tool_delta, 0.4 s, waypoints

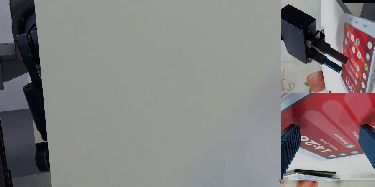R -111 717 1451, -1 76 65, -100 2 -3, 49. L -285 660 1502, 57 21 -79, -12 98 16, 92. Camera 742, 0 37 93, 100 0 0

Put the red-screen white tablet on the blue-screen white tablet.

R496501490500501500502 L500500500500500500500
